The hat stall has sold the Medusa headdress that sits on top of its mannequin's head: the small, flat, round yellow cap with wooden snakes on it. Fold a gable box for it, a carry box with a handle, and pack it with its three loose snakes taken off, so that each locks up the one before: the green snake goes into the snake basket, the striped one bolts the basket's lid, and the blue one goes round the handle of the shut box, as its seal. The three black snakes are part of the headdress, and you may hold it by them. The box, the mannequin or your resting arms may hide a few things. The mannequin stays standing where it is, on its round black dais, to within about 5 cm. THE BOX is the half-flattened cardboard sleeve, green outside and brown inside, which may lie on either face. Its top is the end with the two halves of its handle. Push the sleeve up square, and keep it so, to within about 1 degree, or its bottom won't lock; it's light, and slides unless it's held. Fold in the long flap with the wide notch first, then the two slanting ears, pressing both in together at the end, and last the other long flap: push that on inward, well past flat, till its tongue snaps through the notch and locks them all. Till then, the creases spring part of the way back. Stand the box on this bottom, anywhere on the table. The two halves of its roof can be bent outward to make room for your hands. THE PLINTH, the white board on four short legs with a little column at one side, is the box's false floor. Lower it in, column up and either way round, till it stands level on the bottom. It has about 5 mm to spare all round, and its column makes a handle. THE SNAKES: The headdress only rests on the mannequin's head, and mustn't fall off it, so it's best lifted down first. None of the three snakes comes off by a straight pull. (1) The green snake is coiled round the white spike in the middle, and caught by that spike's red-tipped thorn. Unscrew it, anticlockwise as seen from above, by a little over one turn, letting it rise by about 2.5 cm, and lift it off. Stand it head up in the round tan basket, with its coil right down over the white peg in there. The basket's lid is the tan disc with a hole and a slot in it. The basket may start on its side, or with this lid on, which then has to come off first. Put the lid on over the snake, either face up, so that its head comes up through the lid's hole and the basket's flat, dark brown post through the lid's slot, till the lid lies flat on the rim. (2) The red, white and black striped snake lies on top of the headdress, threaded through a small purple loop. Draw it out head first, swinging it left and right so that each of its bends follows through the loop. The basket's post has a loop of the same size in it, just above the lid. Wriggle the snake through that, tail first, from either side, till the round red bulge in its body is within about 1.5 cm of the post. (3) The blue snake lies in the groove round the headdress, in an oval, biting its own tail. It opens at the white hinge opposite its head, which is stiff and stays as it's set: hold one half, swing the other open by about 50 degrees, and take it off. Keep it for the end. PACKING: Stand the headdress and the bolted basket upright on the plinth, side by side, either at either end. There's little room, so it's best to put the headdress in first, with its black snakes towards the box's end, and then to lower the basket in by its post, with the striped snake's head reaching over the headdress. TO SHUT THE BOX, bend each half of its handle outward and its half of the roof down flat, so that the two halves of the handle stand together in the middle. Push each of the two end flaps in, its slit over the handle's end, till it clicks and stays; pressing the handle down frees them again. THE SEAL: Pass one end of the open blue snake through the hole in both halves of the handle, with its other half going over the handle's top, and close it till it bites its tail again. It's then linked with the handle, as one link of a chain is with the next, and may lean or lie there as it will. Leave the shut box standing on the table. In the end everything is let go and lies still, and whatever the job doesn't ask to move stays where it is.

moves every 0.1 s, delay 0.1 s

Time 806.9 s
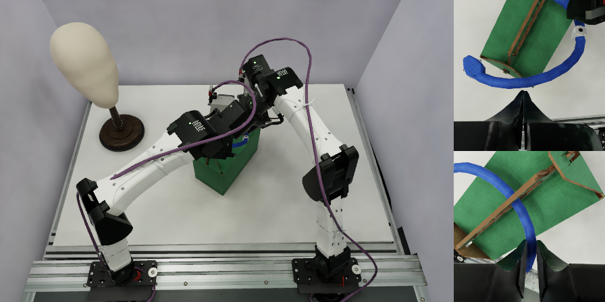C558 R517687386469591526594524526012 L496674361504577564600502491000

R498502488496495500490 L495498524506513496500
R496501484495494501490 L495493527507517493500
R495501481494493501490 L499491528507521492500
R495501479494493501490 L503491529508524492500
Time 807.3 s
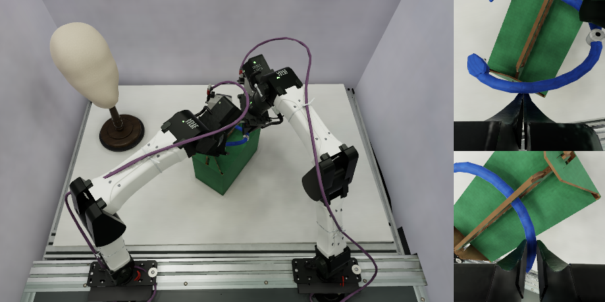C558 R517687386470591527594523525012 L492678366509578562598503481000

R492501479494493502490 L507491530508525492500
R489500479494493503490 L510492531509526492500
R490500479494493503490 L513488524509520492500
R488500480494493504490 L516488522509519492500
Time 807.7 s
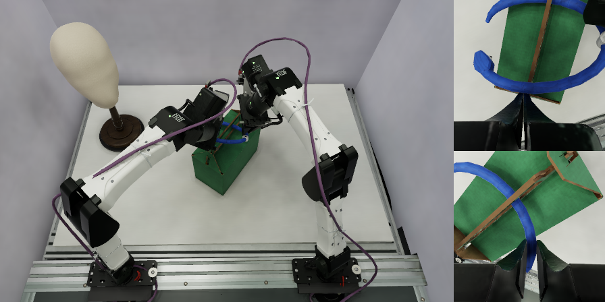C558 R517687386470592527594523526012 L489681372522579557593502462000

R487500482494493505490 L519487521509518492500
R486499482494494505490 L519488523510517491500
R486499482494494505490 L519488522510513491500
R486499483495494505490 L520489523510511491500
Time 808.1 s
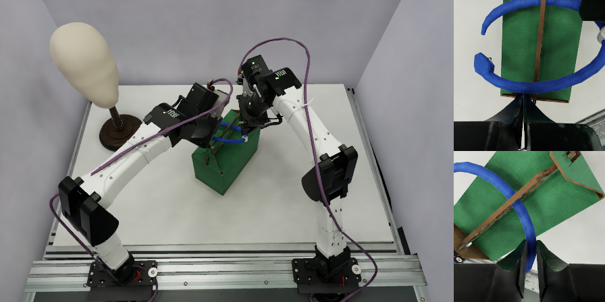C558 R516687385470592527594524526012 L488682374529580552586501450000

R486499484495493505490 L522489523510511491500
R485499485496493506490 L523491524509512491500
R484498485496493506490 L523492525509512491500
R483498486496494506490 L524492525509512491500
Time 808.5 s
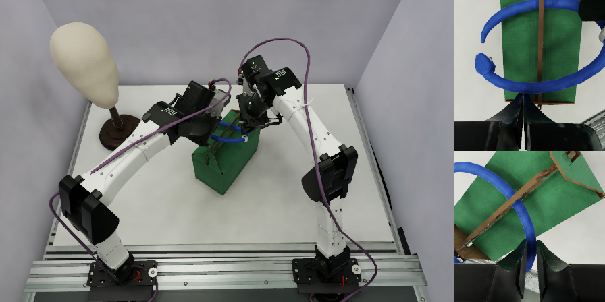C558 R516687385470591527594524525012 L488683376533580551582501443000

R483498486496494506490 L524489520508510490500
R483498486496494506490 L524487516508508490500
R484498486496493506490 L524486513508507490500
R484498486496493506490 L524485512508506490500
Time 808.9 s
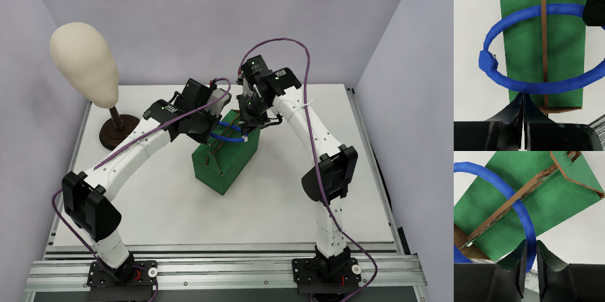C558 R516687385470592527594524525012 L488685379536579549580502440000

R484498487496494506490 L524485512507505490500
R484498487496494506490 L524485512507505490500
R484498487496494506490 L524485512507505490500
R484498487496494506490 L524485512507505490500
R484498487496494506490 L524484512507505489500
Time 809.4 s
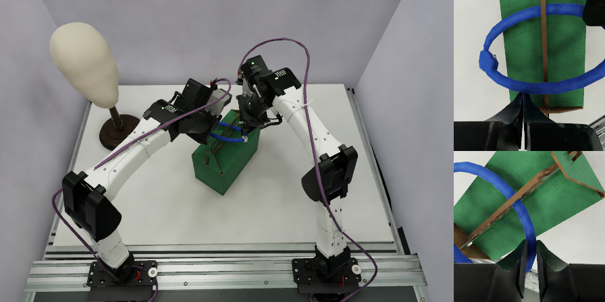C558 R516687385470592526594524525012 L488685379536579549579502439000

R484498487496494506490 L524484512507504489500
R485498488497494506490 L525484512507504489500
R487498490497495505490 L526484511507505489500
R489498490497495505490 L526483512508505489500
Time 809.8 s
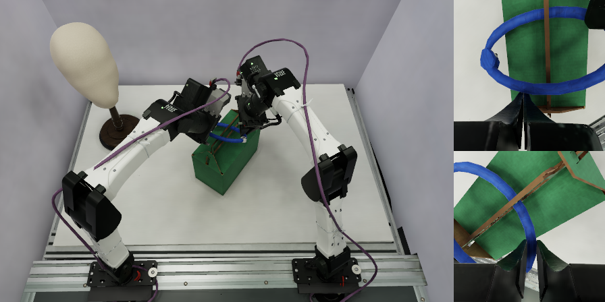C558 R515687384469591525593525526012 L487685379535580549579503439000

R489498490497495505490 L526483512508505489500
R492500493500496506490 L519479502507502490500
R496502495503497507490 L512474492507500490500
R499503497506498509490 L506470483507498491500
R506498502510499508490 L502463476508496490500
R512493508513502507490 L498458471509495490500
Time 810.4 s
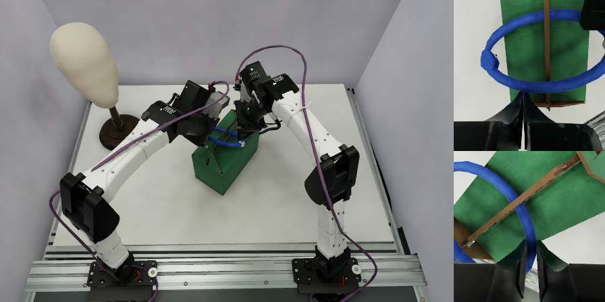C558 R513691382463590523591530528012 L486685376535581548580502440000

R518493516515504505490 L493462468508494492500
R519493521515505503490 L489472465506494494500
R519492523513506501490 L488481463504494495500
R518491523511506500519 L487487460503496495500
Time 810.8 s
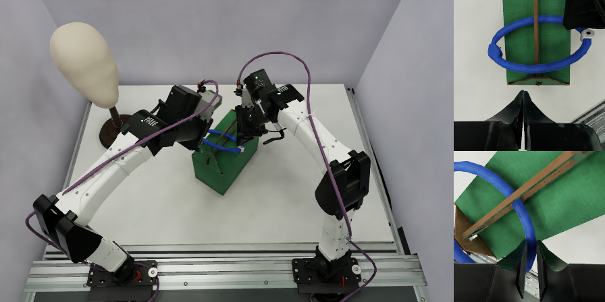C558 R512691379456586526588535532012 L483674367538574556582502442000

R519492521509506499519 L487488459503496495500
R526480515508506498518 L488488461505497494500
R534467510508506497500 L490488464505497494500
R537461508508506497500 L493491471504498495500
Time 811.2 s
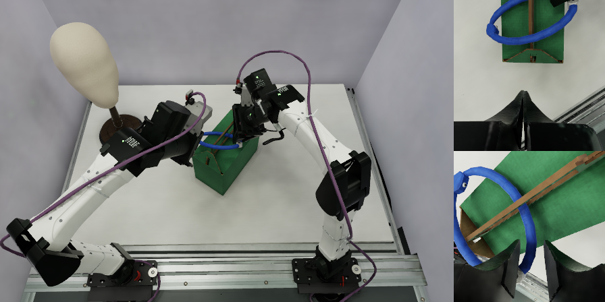C558 R511690380455585527587536533029 L479671356539571559583501444000

R544454515509507497500 L494492474504498495500
R548456519508507497500 L494494475504498495500
R550462521507506497500 L494496475504498495500
R543477518505506496500 L496495482503498495500
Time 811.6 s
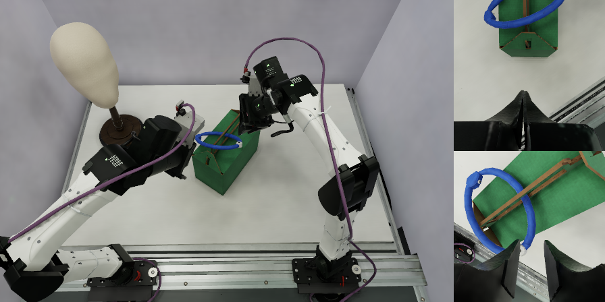C558 R516678382453582532587537534030 L476669348541568561582502443000

R539492517502505494500 L499495491502497496500
R535501517500505493500 L501499497501497497500
R534500520501505494500 L503502498
R536498522502506494500 L504502498
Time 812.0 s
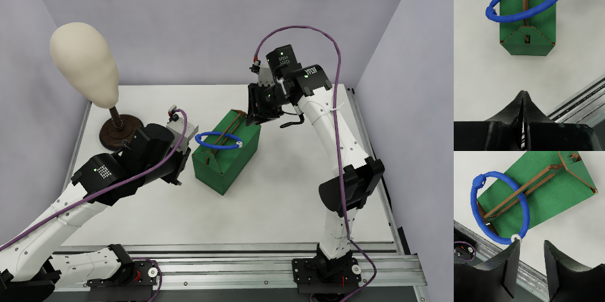C558 R521672384452581533586537535030 L474667345541565564583501445000

R535498520503506495500 L504502498
R532497518503506495500 L504501498
R531499517503506495500 L504501498
R530499518503506495500 L504501498
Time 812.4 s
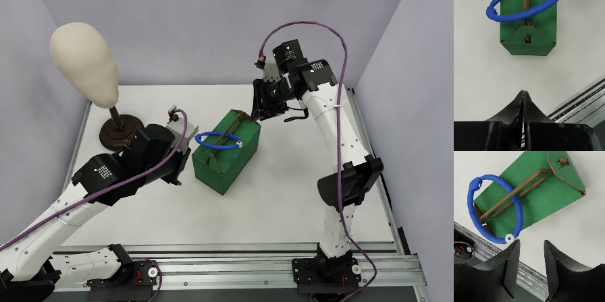C558 R524670386452581534586537535030 L474667345541565564583502445000

R531499519503506495500 L504501498
R530500518502506495500 L504501498
R528502516502506494500 L504501498
R526504514502506494500 L503500499
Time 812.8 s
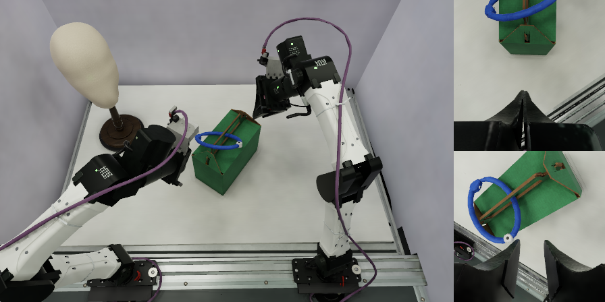C558 R526668388451580534586537535030 L474668344541566563584501445000

R525505513502506494500 L502497500
R524504513502506495500 L502496501
R524504514503506495500 L502495501
R524504514503506495500 L502495501
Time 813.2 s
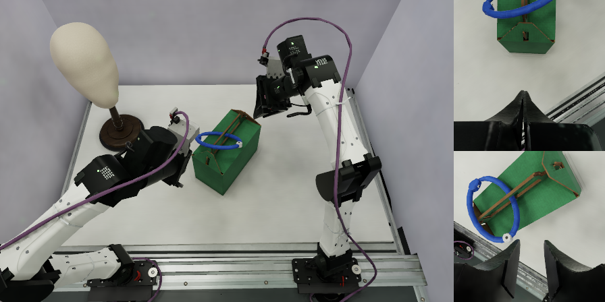C558 R526669388452581534586537535030 L475669344541566563584500445000

R524504514503506495500 L502495501
R524504514503506495500 L502495501
R524504514503506495500 L502495501
R525504514503507495500 L502495501
R525504514503507495500 L501496502
R523504513502506495500 L501497502
R519503511503505495500 L501498502
R517503510503505495500
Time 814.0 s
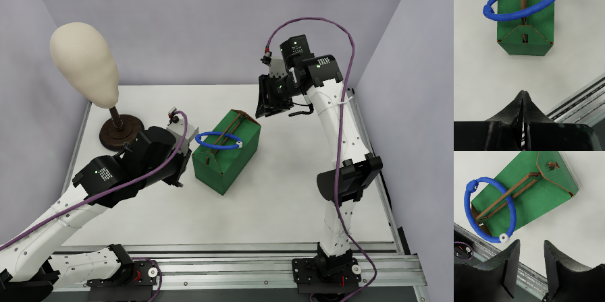C558 R528669388452581534586537534030 L475668344542565564584500445000

R517503510503505495500
R517503511503505495500
R517503511503505495500
R517503510502505495500
R517503510503505495500
R517503510503505495500
R517503510503505495500
R517503510502505495500
R517503511502505495500
R516502510502505495500
R514502509502504496500
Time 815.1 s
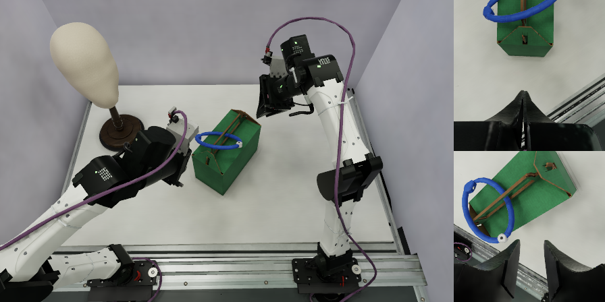C558 R529669389453581535587536534030 L475668344542564564584500445000

R514502508502504496500
R513502508502504496500
R513502508502504496500
R513502508502504496500 L501501500499501500540
R513502508502504497500 L501501500499500500540
R513502508502504497500 L501500499499500500533
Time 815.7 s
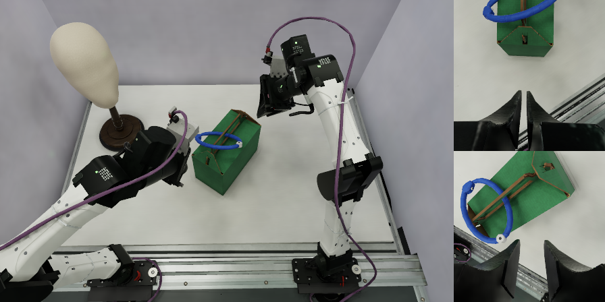C558 R529669389454581535587535533030 L475668344542564564584500445022

R511502507502503497500 L500499500
R509502506502503497500
R508501505501502498500
R507501505501502498500 L500498499
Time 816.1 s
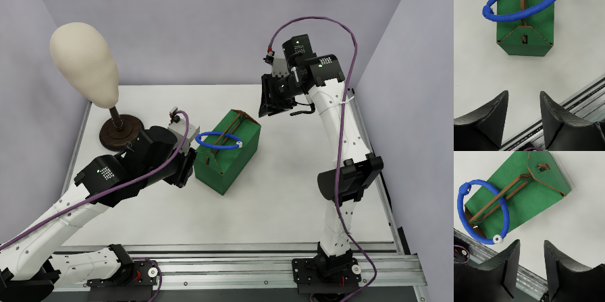C558 R530669390455582536588534533030 L475668344541565564584500445039

R507501505501502498500 L500498499
R507501505501502498500 L500498499
R507501505501502498500 L499498499
R507501505501502498500 L499498499
R507501505501502498500 L499498499
R506501505 L499498499
R505501504 L499498499
R503500503 L499498499
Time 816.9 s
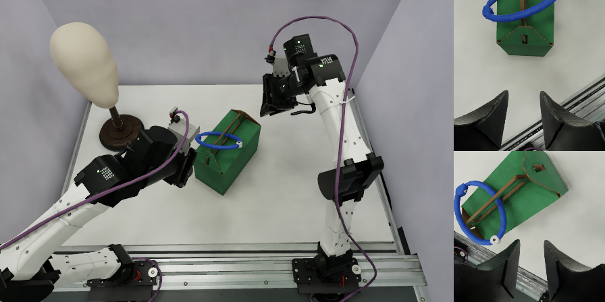C558 R532669390457582537589533532030 L475668344541565564584500445039

L499498499
L499498499
hold
hold
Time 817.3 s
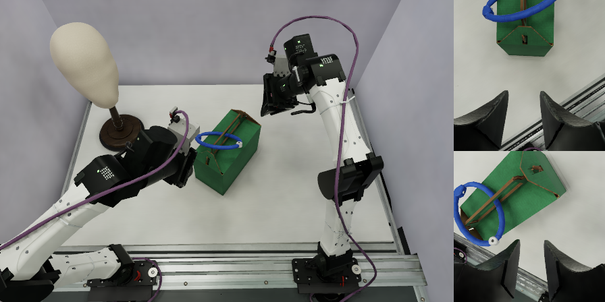C558 R532669391457582537589532532030 L475668344542565564584500445039

hold
hold
hold
hold
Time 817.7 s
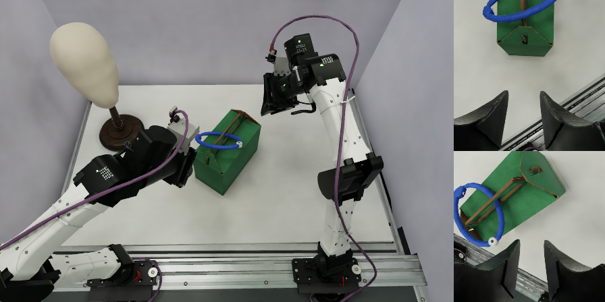C558 R532669391457582538589532531030 L475668344542565564584500445039

hold
hold
hold
hold
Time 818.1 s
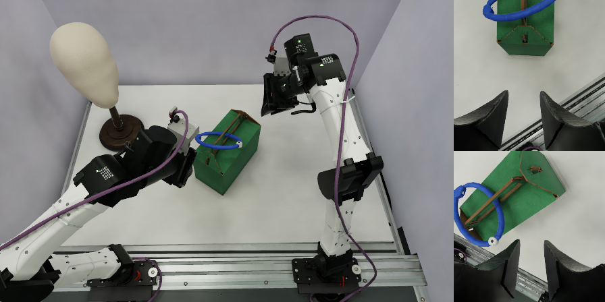C558 R532669391457582538589532531030 L475668344541565564584500446039

hold
hold
hold
hold
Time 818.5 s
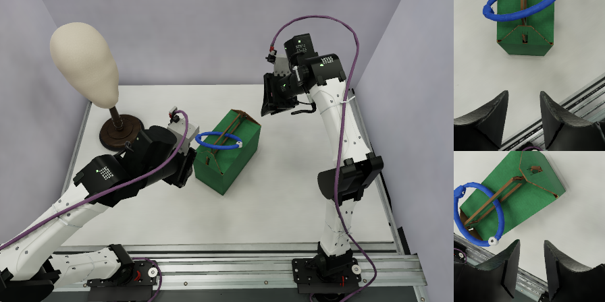C558 R532669391457582538589532531030 L475668344541565564584500446039

hold
hold
hold
hold
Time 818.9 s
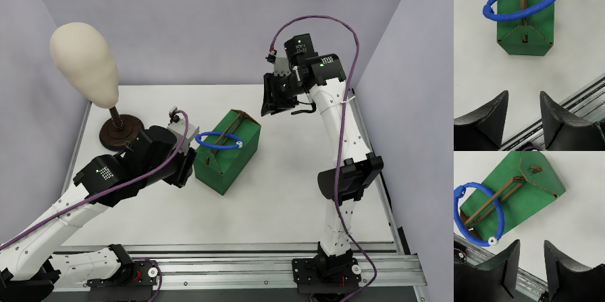C558 R532669391457582538589532531030 L475668344541565564584500446039

done
